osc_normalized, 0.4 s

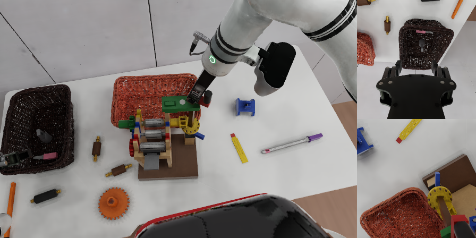R 400 -61 317, 17 20 -96, -78 63 -1, 22. L 354 368 266, 50 4 -86, -9 100 0, 59. Camera 112 38 792, 44 -10 -89, -21 -98 0

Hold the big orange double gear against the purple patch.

[-0.005, -0.003, -0.009, 0.000, 0.000, 0.000, -0.20, 0.000, 0.000, 0.000, 0.000, 0.000, 0.000, -1.00]
